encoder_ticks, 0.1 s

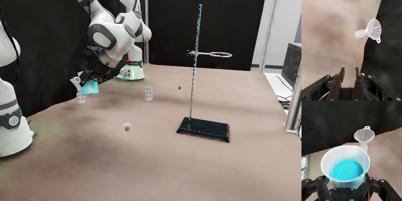R joints 19 3 38 -142 37 113 -133, 77 -154 151, -68 1 -73, 21 96 -18, 84. L joints -58 -19 -18 -158 -53 133 31, 14 128 177, -46 -23 -86, -79 -33 51, 34. Camera 712 -914 430, -35 87 -36, 93 37 0
2262,2082,2484,432,2474,3334,536,84,1389,1833,1842,248,1449,3561,2404,34

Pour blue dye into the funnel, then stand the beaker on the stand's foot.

2186,2087,2414,446,2507,3316,459,44,1389,1833,1842,248,1449,3561,2404,34
